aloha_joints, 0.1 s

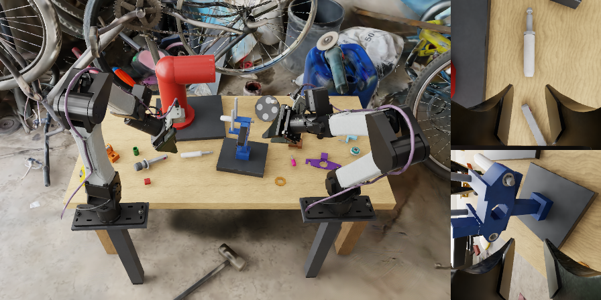R joints 17 65 21 4 -30 34, 229 -152 540, 49 68 -54, 18 -69 -70, 38. L joints -15 96 40 -11 45 59, 268 160 468, 9 -75 -65, -99 -12 0, 41. Camera -578 26 1402, 66 -3 -75, -4 -100 0
[-0.255, 1.679, 0.700, -0.196, 0.780, 1.036, 0.47, 0.296, 1.127, 0.371, 0.073, -0.529, 0.595, 0.43]

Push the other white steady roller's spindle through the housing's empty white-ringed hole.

[-0.264, 1.693, 0.706, -0.158, 0.782, 1.031, 0.47, 0.296, 1.127, 0.371, 0.073, -0.529, 0.595, 0.43]
